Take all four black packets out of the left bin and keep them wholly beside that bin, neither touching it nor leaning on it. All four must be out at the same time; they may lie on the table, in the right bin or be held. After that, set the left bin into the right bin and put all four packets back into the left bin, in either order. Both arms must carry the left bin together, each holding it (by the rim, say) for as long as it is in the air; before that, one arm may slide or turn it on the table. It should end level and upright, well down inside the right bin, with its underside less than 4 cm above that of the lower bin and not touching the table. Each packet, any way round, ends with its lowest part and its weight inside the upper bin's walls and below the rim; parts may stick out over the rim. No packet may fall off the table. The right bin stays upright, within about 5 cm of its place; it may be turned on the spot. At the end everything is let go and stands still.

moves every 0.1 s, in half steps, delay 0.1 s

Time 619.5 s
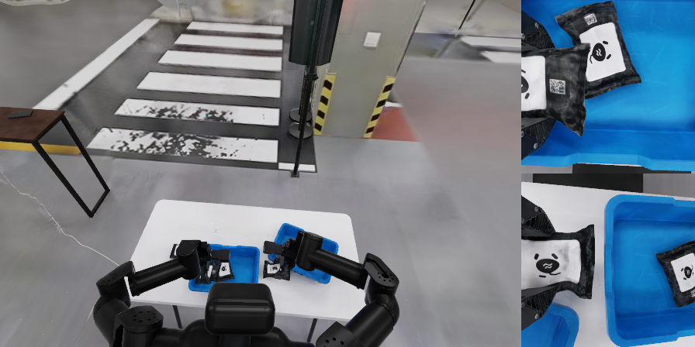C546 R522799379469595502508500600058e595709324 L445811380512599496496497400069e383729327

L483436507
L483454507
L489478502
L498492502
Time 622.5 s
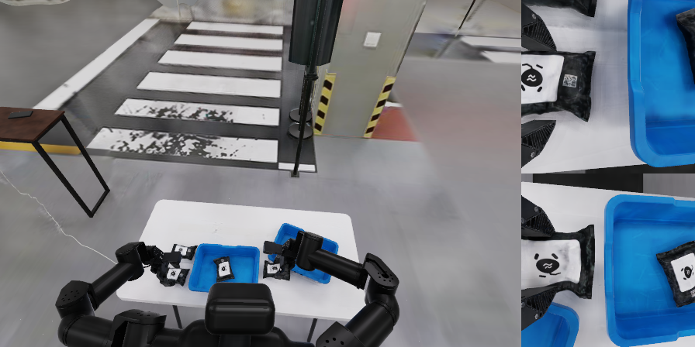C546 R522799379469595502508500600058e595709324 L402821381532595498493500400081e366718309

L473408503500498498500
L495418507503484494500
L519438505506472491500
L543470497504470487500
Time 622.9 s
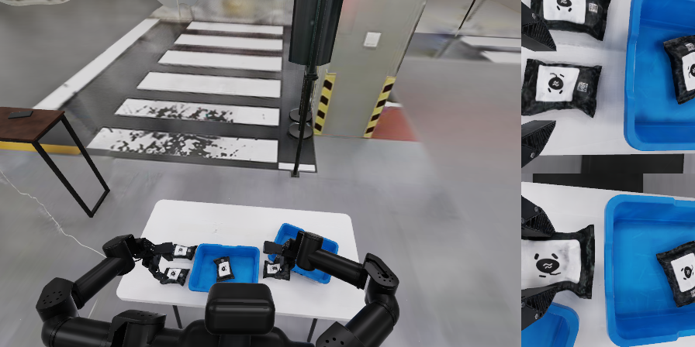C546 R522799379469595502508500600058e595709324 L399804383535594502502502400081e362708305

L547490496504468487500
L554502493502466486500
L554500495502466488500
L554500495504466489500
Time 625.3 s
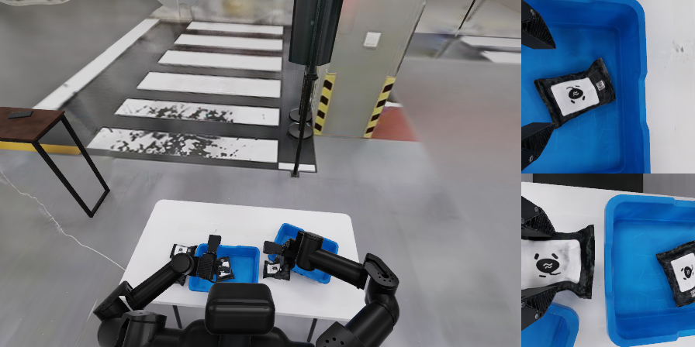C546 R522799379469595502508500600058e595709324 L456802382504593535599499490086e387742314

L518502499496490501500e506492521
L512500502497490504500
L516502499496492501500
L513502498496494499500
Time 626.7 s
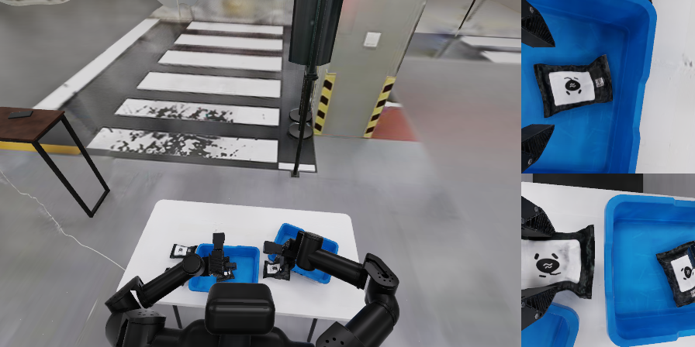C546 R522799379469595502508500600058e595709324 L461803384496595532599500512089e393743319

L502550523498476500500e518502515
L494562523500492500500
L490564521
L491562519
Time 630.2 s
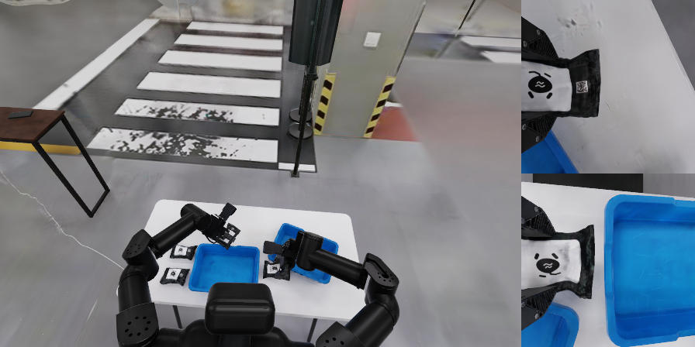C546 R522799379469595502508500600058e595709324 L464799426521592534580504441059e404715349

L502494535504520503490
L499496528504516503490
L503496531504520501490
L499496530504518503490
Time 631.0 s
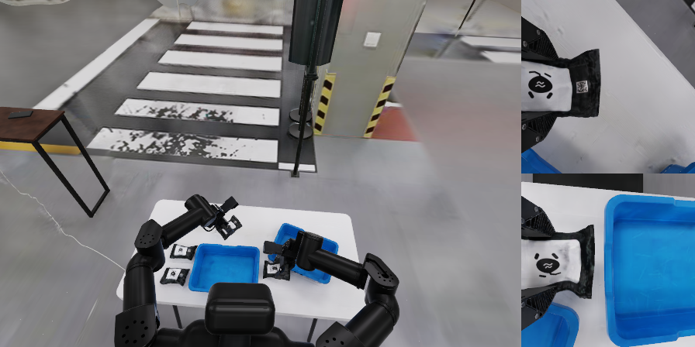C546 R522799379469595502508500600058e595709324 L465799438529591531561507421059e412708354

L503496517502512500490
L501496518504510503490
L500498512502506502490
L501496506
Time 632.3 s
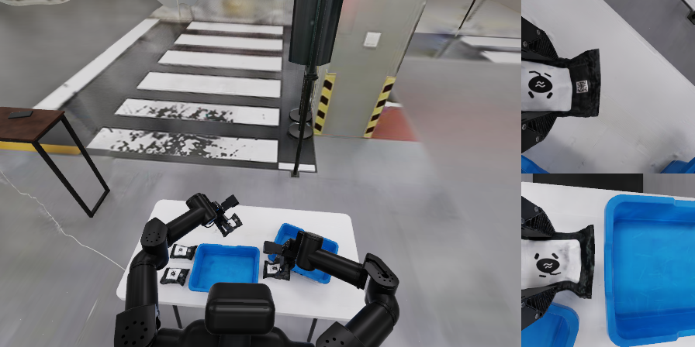C546 R522799379469595502508500600058e595709324 L465799440531591529554509416059e414707355

L516502442497522504490
L519502434497524504490
L520502432499524504490
L517502434499526506490
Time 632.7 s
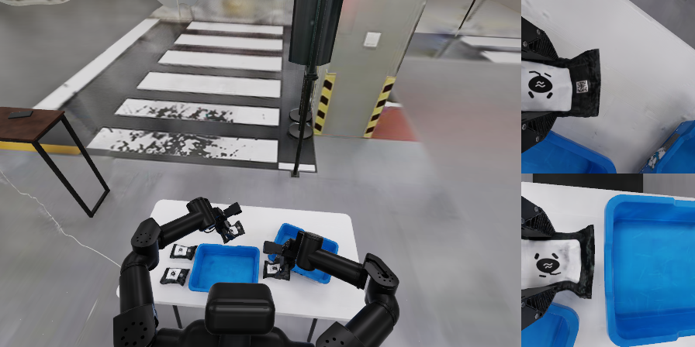C546 R522799379469595502508500600058e595709324 L469799429533591523540509409059e407706353

L518502432497526506490
L520502432497526504490e477502490
L518504432497524504490e477504490
L522504431497524504490
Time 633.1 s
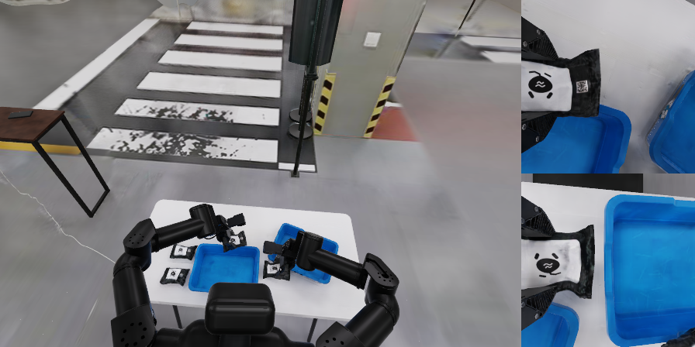C546 R522799379469595502508500600058e595709324 L473799415533593516522509403059e402704351

L520504432497526504490
L517504434497526504490
L514522442497522504490
L515538448497518504490
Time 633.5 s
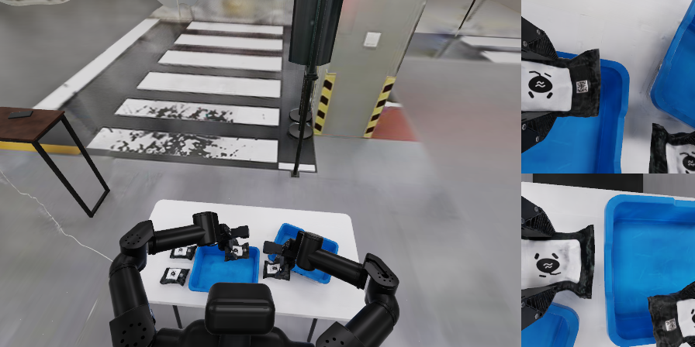C546 R522799379469595502508500600058e595709324 L477800402533594509504508400059e400704350

L506558465497510504490
L505568481
L497572493e514548492
L497570495e514550490
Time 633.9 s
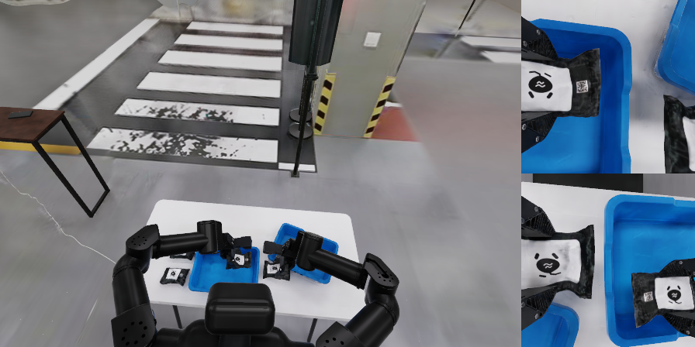C546 R522799379469595502508500600058e595709324 L479811397532594506497508400059e402708350

L499556494
L501544496
L500524500500500500515
L499512496500500500515
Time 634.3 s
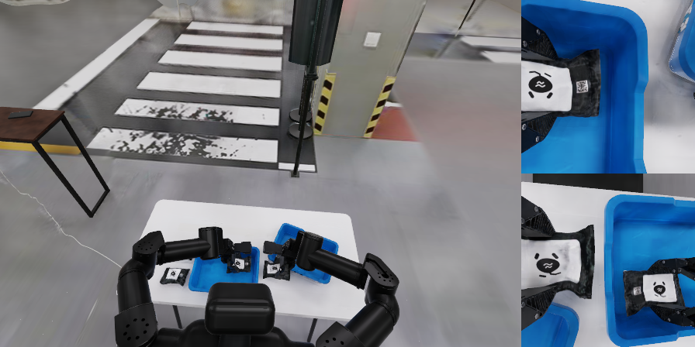C546 R522799379469595502508500600058e595709324 L479821396532594506497507400059e404715349

L492484499500500500512
L485462495498500500505
R484500497 L478442498
R466502496 L478432498
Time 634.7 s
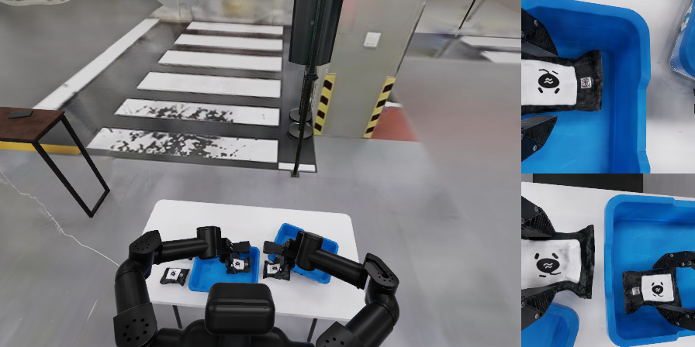C546 R522799379470595503509500600058e595709324 L477817396532594505497507400072e401713348

R462500496498498502490 L482444499
R454500496 L474454498
R442500496496498499490 L459456491
R428500494 L443466490
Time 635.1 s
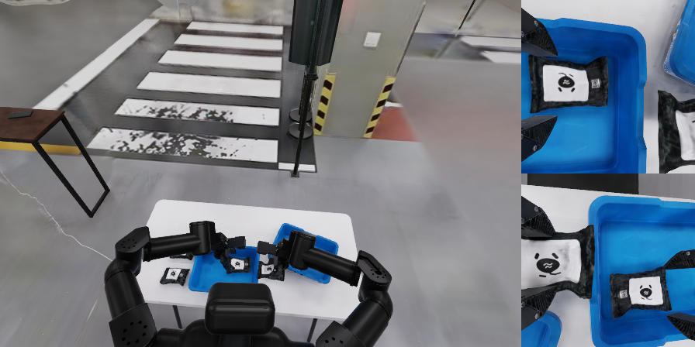C546 R514799378469595501508502600058e590710328 L471806395533594506497507400072e394706347

R432500496498498502490 L437480487498502502500
R434502495 L433494486
R434502495498498500490 L435498491e454502462
R430500492496498499490 L431502486498500500506e454506460
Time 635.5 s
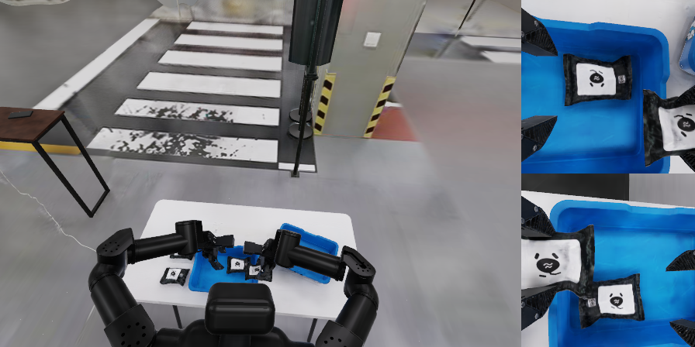C546 R500799377469595499507503600058e580713334 L459802393532595505496506400072e384702341

R430500494496498501490 L436502485496500499506
R434502497 L433502486498500500506
R436504495498498500490 L433502486
R440518494 L431502486498500502500
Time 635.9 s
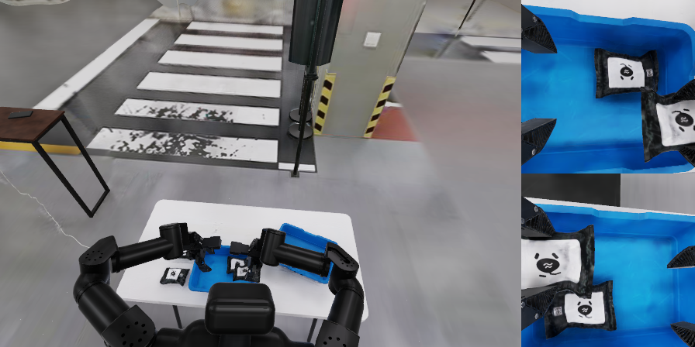C546 R486799376469595496505506600058e569716338 L445802391533594504495506400078e376702333

R446532495498498502490e449532503 L433502486
R470552497e463538494 L431502488498500500500
R483564495 L429502488
R496568497 L429502490498498502505
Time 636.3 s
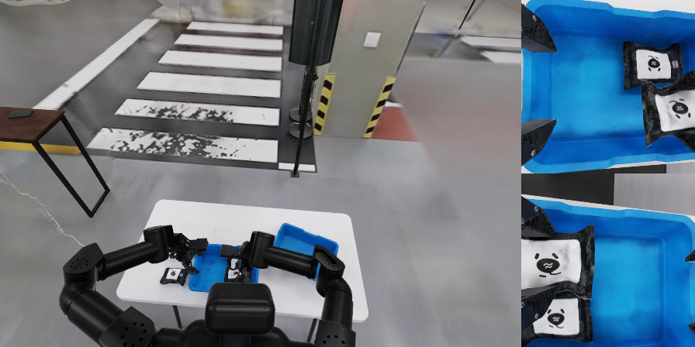C546 R477807375468595495504506600058e561722339 L432802388533594502494504400079e369700325

R499566496 L431502490496500501505
R503552496 L429502490496500501506
R501542496 L429502490e480504462
R498522500500500498515 L429502488e482504462
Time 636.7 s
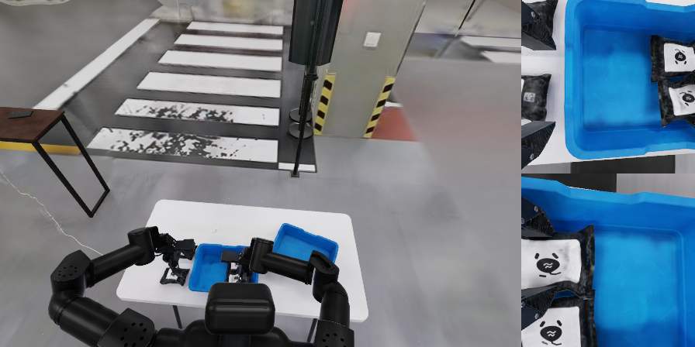C546 R477819375468595495504507600058e558726337 L418802386532595500493502400084e365699319

R498510498500500498515 L431502488
R506484499500500500512 L429502490498500500500
R514460502500500500506 L429502488
R517444507 L443504488
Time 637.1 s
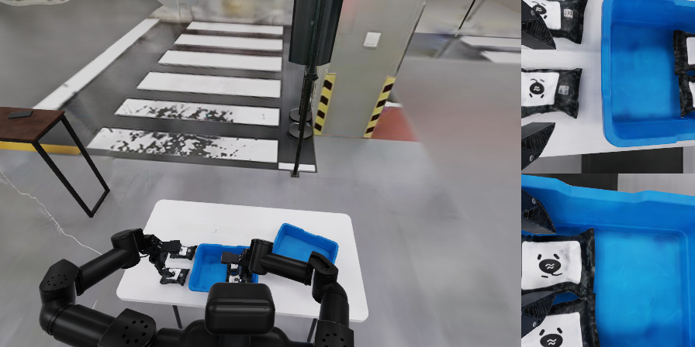C546 R478818375469595494504507600071e558727337 L404801384533594499492502400085e362699313

R513448506 L461504491
R511456506 L475504494498500502500
R510466504 L477504494
R506474503 L485502495
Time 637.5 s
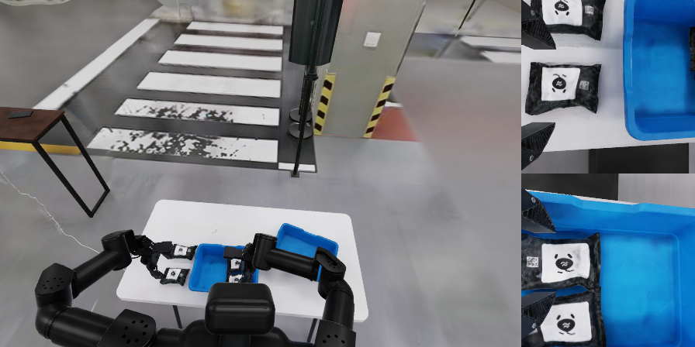C546 R481809376469595495504507600072e563722338 L397801383532595499493501400085e361698311

R506480501 L490502496
R504482501 L494504497
R506482503 L497504495
R504482501 L497502495
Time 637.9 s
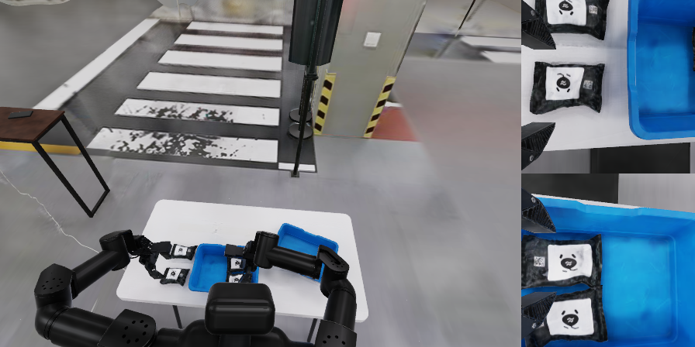C546 R482805376469595495504507600072e565720339 L396802382532595499493501400085e361698310

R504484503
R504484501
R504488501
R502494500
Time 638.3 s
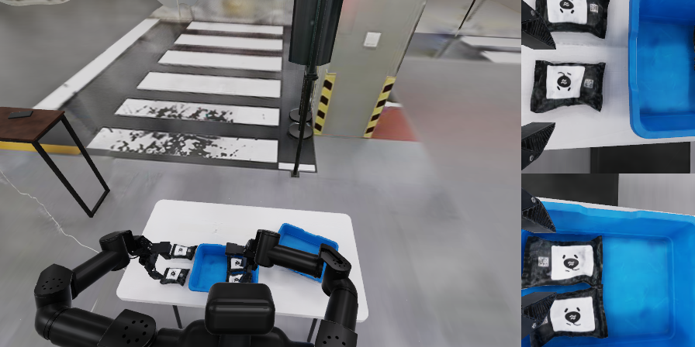C546 R483802376469595495504507600072e566719339 L396802382532595499493501400085e361698310

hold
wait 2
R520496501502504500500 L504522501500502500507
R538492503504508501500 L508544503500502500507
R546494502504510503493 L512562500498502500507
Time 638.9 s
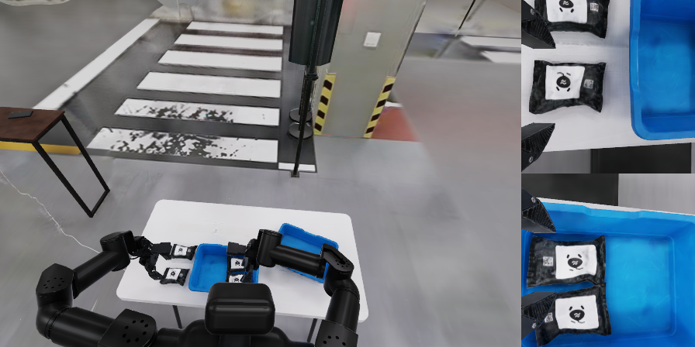C546 R486801376469595496506506600072e568718338 L396804382532595499492501400088e362699312

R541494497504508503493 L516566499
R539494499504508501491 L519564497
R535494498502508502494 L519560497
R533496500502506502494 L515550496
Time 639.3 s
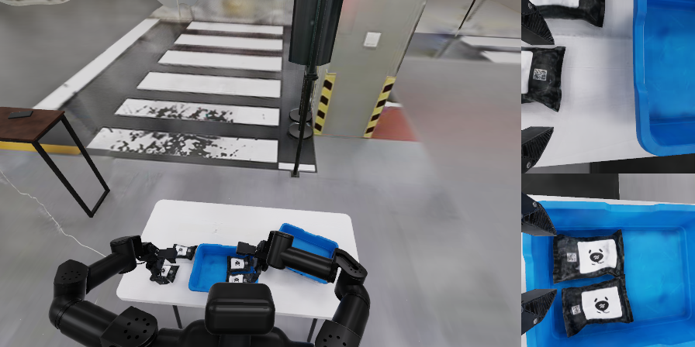C546 R495800376468595501512503599064e577719334 L399817382532595498492501400093e365704317

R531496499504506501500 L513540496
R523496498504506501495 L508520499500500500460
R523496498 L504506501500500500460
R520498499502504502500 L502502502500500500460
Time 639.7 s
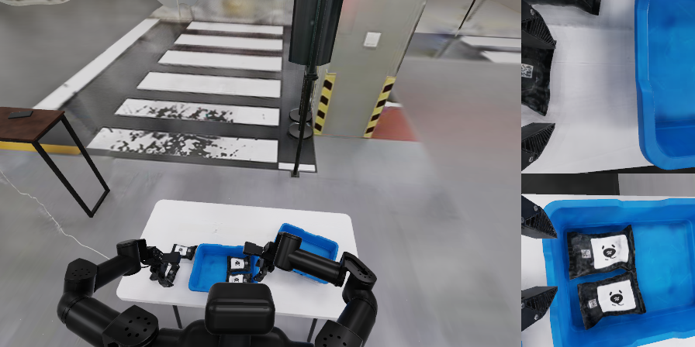C546 R501799376467594504517501599059e583719330 L402823382532595498491501400078e368707320

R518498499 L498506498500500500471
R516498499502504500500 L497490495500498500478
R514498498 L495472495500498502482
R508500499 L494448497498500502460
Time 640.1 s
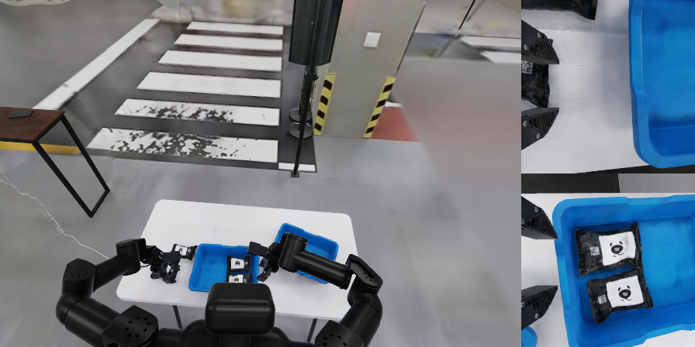C546 R505798376467594506519500598058e586718328 L402821382533595498491501400050e367706319

L501434504500500500460
L504444511504500499465
L509454508502500498482
L510458504500500500495
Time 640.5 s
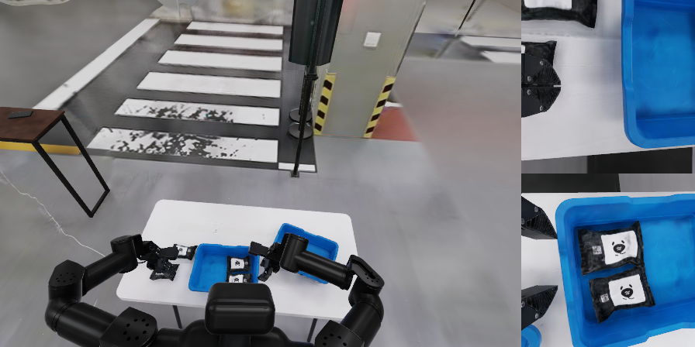C546 R506798377467594506520500598058e587718327 L401811381532595497492500400002e364702315

L511460506
L509466506e493498485
L505474505
L508482501
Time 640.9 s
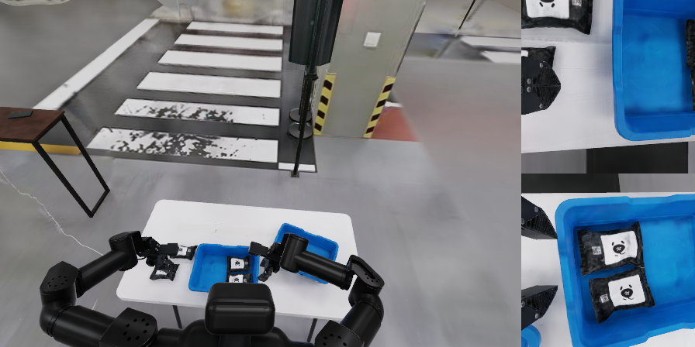C546 R506798376467594506519500598058e587718327 L403804382532595497492500400000e362700312

L508486501
L510484504
L510484504
L510484504
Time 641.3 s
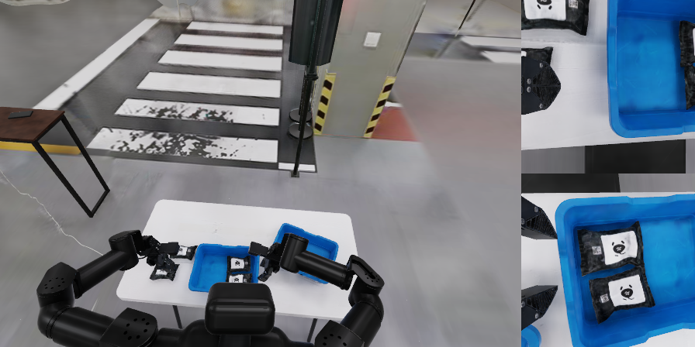C546 R506798376467594506519500598058e587718327 L404801381532595497492500400000e362699311

L508486503
L505492505
L504496503
L502496502
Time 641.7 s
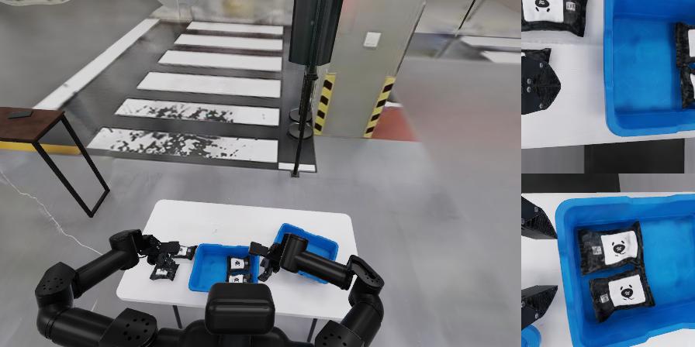C546 R506798376467594506519500598058e587718327 L405800381532595497492500400000e361699311

L501496504
L501496504
L501496504
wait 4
L487504502500500500528
L475506502500500500528
L467510500500500500540
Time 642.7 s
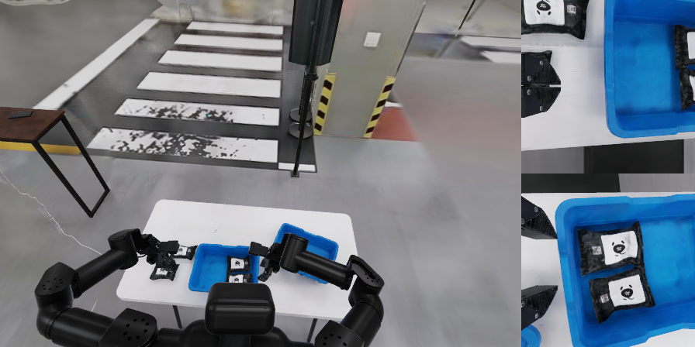C546 R506798376467594506519500598058e587718327 L404799382532595498491501400012e361699311

L468510498500500500540
L472510497500498502538
L478508498500500502524
L486506498498500502512
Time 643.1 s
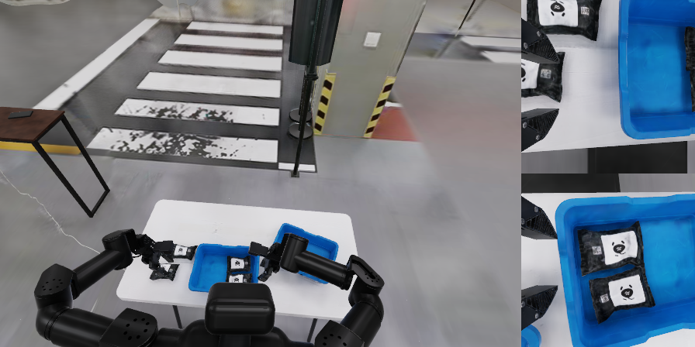C546 R506798376467594506519500598058e587718327 L399800383533595498492501400060e361699310

L486508498498500502530
L488508498500500500527
L484508497500500500519
L482508497500500500507
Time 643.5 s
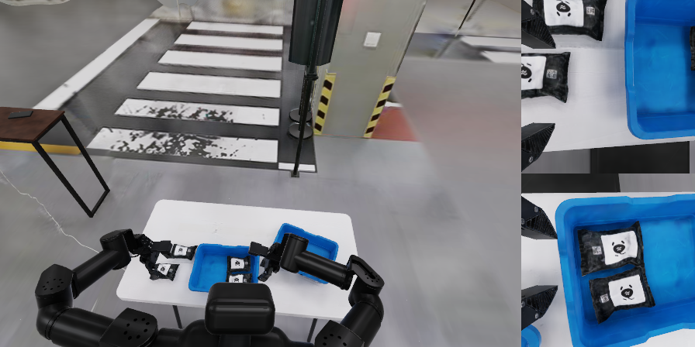C546 R506798376467594506519500598058e587718327 L396801383532595498491501400089e361699311

L487506496
L493504495
L496504497
L498504498
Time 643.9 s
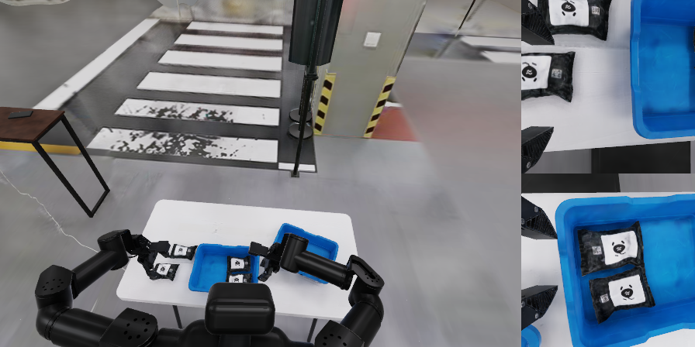C546 R506798376467594506519500598058e587718327 L394801383533595498492501400093e361699310

L499504496
hold
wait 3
L483500507
L465500516
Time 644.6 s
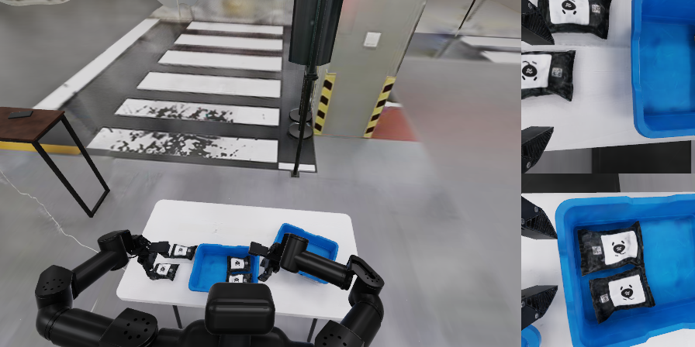C546 R506798376467594506519500598058e587718327 L394802383533595498491501400093e361699311

L447502523500498502490
L445502525500496500490
L464524520500496500490
L483544513500498500494
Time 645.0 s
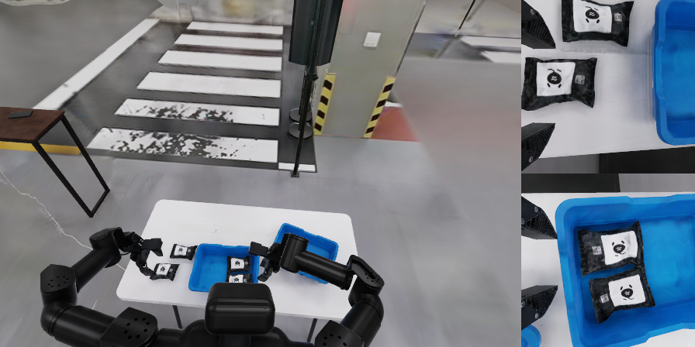C546 R506798376467594506519500598058e587718327 L384803387532595499493501400085e363701313

L508558503
L513560498
L519556495
L519550497
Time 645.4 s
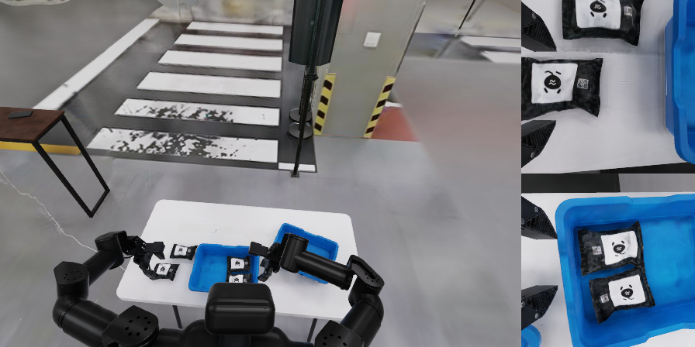C546 R506798376467594506519500598058e587718327 L385814388532595499493501400081e366706318

L514542498
L513534498
L506518499498500500460
L502504498498500500460
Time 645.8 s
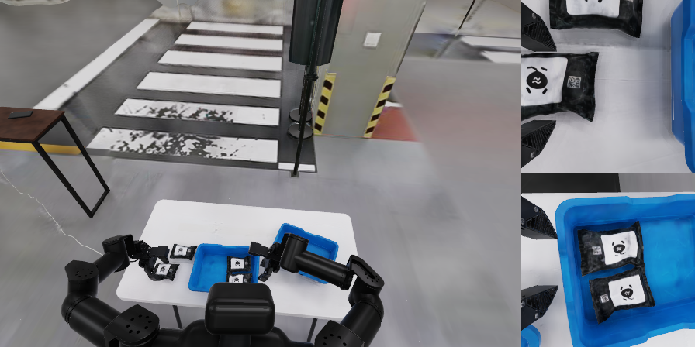C546 R506798376467594506519500598058e587718327 L388822388532595498493501400077e369710321

L500498502500500500468e499506494
L500500502500500500477
L502500500500498500477
L500500500500500500477
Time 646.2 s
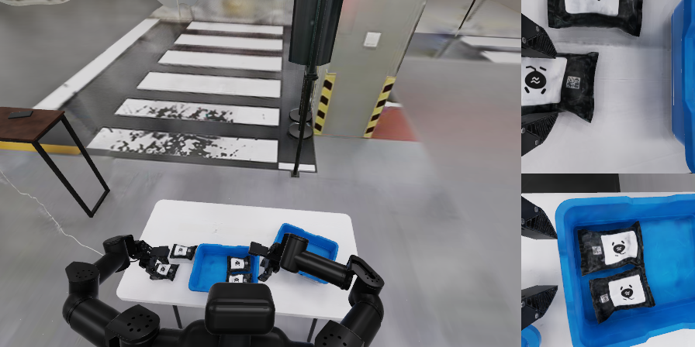C546 R506798376467594506519500598058e587718327 L388822388532595498493500400064e369711321

hold
L500502500
L502484500
L502468500
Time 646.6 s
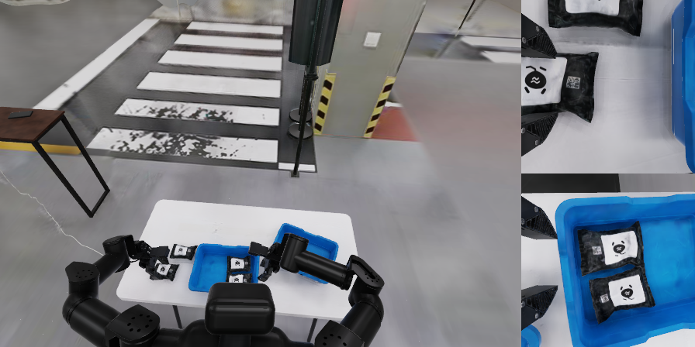C546 R506798376467594506519500598058e587718327 L388822387532595498493500400064e369711321

L499440504
L501424506
L509420508
L517422505
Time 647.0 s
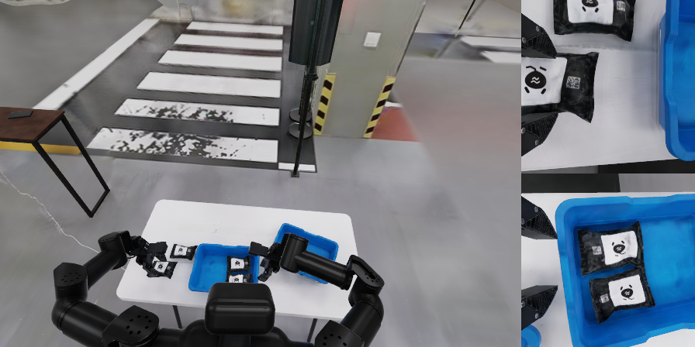C546 R506798376467594506519500598058e587718327 L388811387532595497493499400064e365705317

L522440504
L520456503
L514476500
L504490503
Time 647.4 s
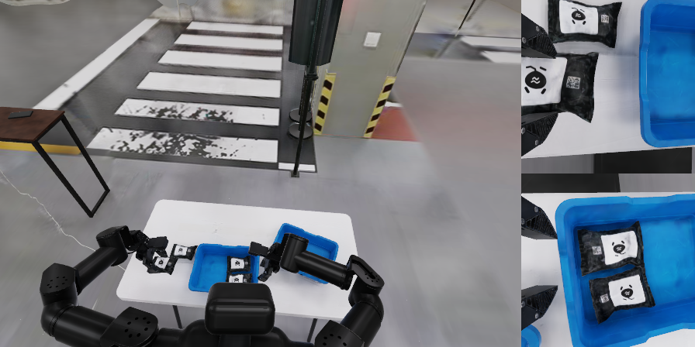C546 R506798376467594506519500598058e587718327 L391800387532595497493500400064e363701313

L500496502
L499496504
L499496504
L499496504
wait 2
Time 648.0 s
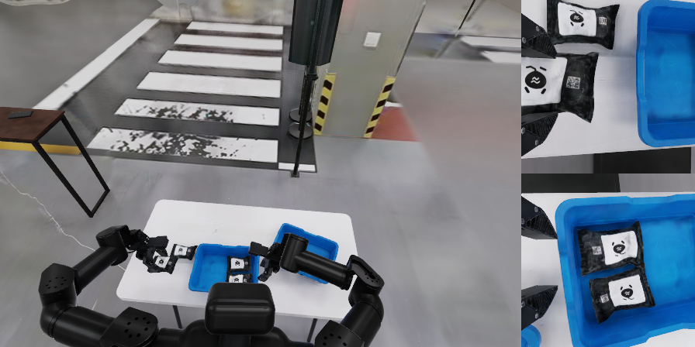C546 R506798376467594506519500598058e587718327 L392799387532595498493500400064e362700312

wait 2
L521500496
L542500491
L563500489498500500490
L569500488
L575498489
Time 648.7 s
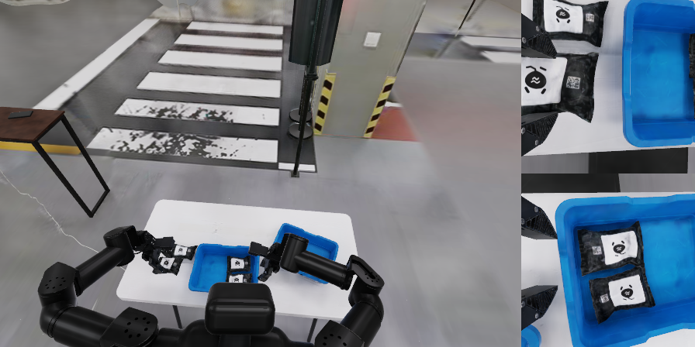C546 R506798376467594506519500598058e587718327 L400800385531595497494499400064e362700313

L575498487496502497490
L573498486
L573500488
L573500488498502500490
